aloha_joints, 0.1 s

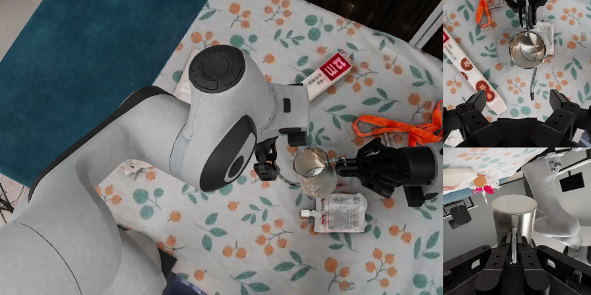R joints 5 31 -9 -124 60 73 -5, 364 -45 170, -52 86 0, -80 -48 35, 5. L joints -8 -43 -15 -167 -31 134 16, 314 93 239, 13 -27 -95, -87 -49 2, 85. Camera 55 52 1091, 24 13 -96, 49 -87 0
[-0.138, -0.745, -0.258, -2.917, -0.541, 2.341, 0.275, 1.00, 0.094, 0.542, -0.159, -2.164, 1.055, 1.272, -0.094, 0.06]

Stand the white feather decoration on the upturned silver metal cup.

[-0.035, -0.848, -0.213, -2.997, -0.463, 2.274, 0.373, 1.00, 0.125, 0.547, -0.185, -2.156, 1.061, 1.257, 0.338, 0.00]
